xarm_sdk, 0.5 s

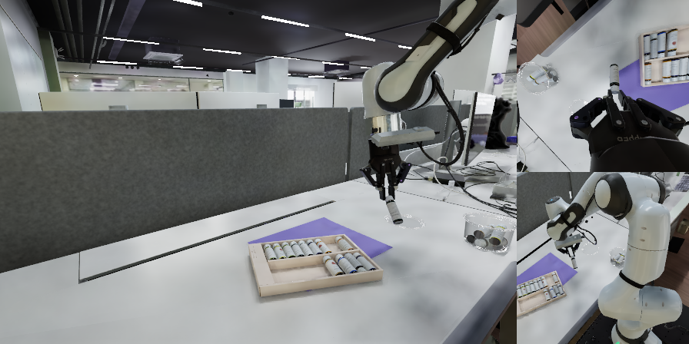R 499 -175 150, -15 -2 -99, 57 81 -10, 21. Camera 146 504 383, 80 -55 -23, -57 -82 -3
arm.set_servo_cartesian([499.3, -174.7, 149.8, -174.0, -6.4, 144.2])
arm.set_gripper_position(198)

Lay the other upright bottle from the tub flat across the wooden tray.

arm.set_servo_cartesian([577.1, -55.9, 128.1, -179.2, -30.3, 153.1])
arm.set_gripper_position(0)
